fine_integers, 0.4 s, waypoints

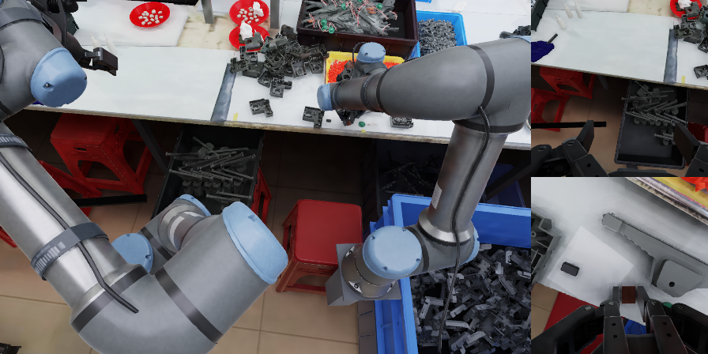R 549 -338 13, 0 0 -100, 30 -95 0, 23. L 375 364 440, 49 1 -87, -1 -100 -1, 88. Camera -187 -14 943, 48 0 -88, -3 -100 -1
54943,-33790,1275,-31028,-4811,48,2312,37549,36440,43957,-30295,173,-7907,8759

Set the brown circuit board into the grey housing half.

54909,-33792,1520,-31020,-4868,56,215,37550,36441,43958,-30295,173,-7907,8760
